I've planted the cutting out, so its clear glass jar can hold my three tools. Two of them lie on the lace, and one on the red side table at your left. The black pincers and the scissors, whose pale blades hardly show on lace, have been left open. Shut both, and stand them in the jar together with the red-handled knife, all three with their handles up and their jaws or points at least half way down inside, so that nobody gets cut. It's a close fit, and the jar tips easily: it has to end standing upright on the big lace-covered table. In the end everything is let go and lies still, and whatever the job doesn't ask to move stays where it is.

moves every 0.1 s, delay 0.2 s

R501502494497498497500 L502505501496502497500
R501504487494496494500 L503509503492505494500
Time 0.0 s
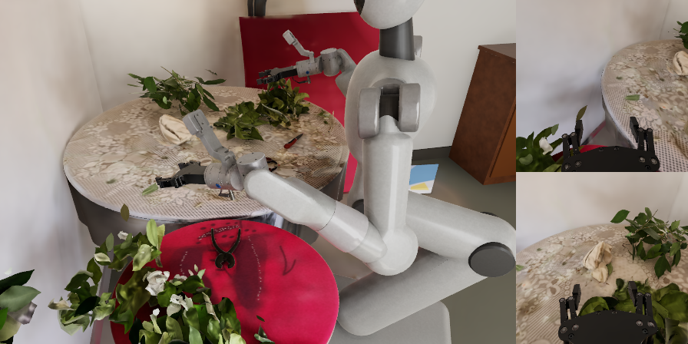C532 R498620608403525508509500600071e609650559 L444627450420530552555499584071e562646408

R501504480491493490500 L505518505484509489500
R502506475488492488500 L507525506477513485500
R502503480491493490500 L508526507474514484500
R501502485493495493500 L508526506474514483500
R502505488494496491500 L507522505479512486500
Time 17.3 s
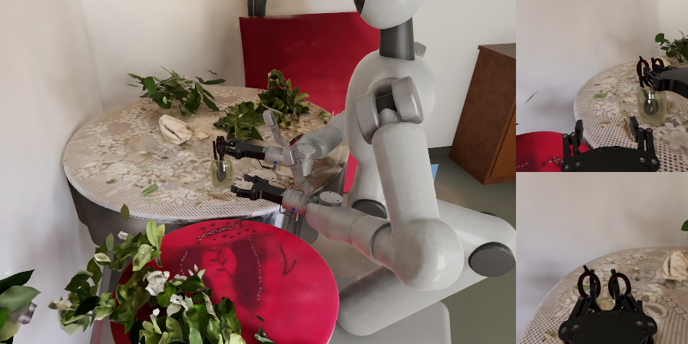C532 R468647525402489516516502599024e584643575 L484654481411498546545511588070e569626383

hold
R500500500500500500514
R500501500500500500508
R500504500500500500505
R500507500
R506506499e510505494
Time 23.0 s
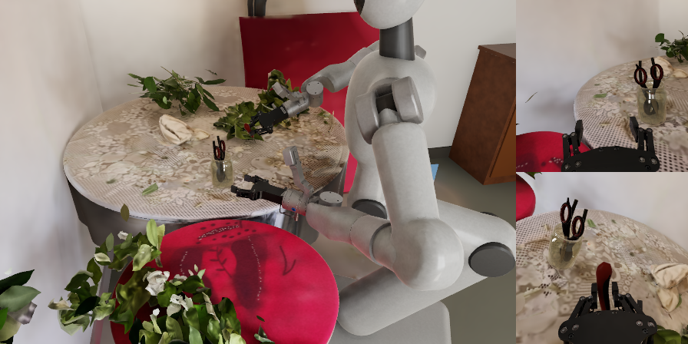C532 R489650557413536466452458577021e613595613 L484654481411498546545511588070e569626383

hold
R500495491496502503490
R501490481492504505490
R500479461483509510490
R497469449476513514490
R494464443473515515490
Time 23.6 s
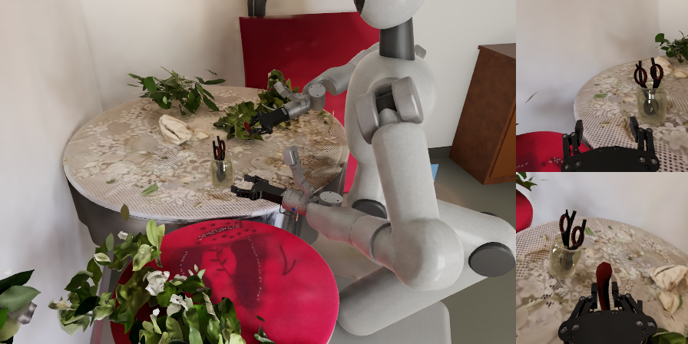C532 R488644551407523471464463586021e610602610 L484654481411498546545511588070e569626383

R488459448474518514490
R486458451476517513490
R485460455479516512490e465571438
R482474467483512509490e471554441
R479485478486509507490
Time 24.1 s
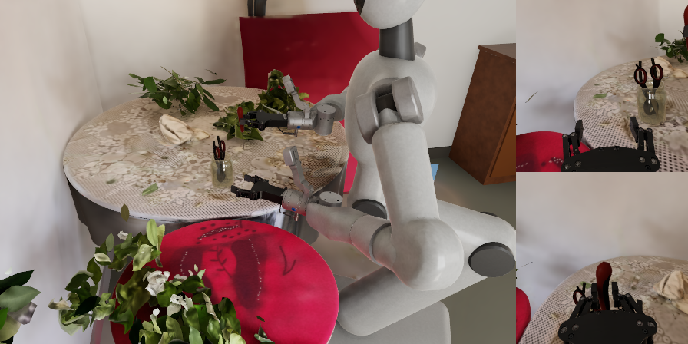C532 R482624529400491500500496600021e597628596 L484654481411498546545511588070e569626383

R478502492493506504490
R479515499497502501490
R487525503
R494530503e508506492
R498534500e511507491
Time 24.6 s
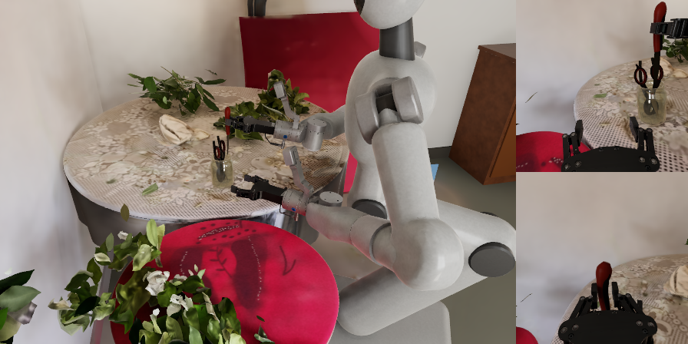C532 R473626524402485511509510599021e589642579 L484654481411498546545511588070e569626383

R499537501499500497490
R497534501499500494490
R496532501498500492490
R496525500498500494490
R497520501499500496490e504505492
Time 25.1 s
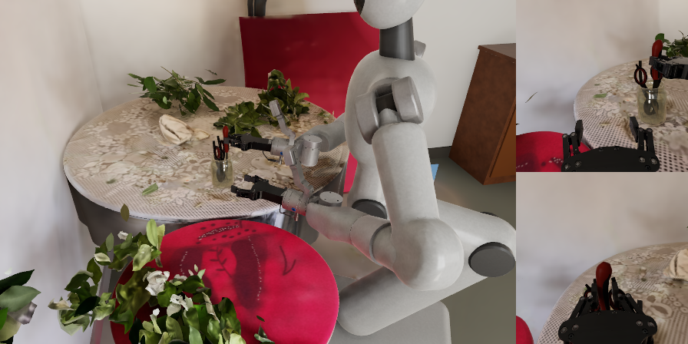C532 R471644525401492511510511599021e592644576 L484654481411498546545511588070e569626383

R497512501e504504493
R499508501
R499502500
hold
hold
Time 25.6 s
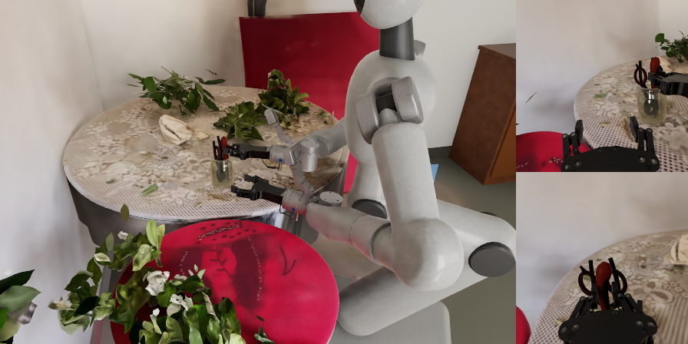C532 R470650525401496511510512599021e593645574 L484654481411498546545511588070e569626383

hold
R499499501500500500516
R500500501500500500516
R500500500500500500514
hold
R506500499
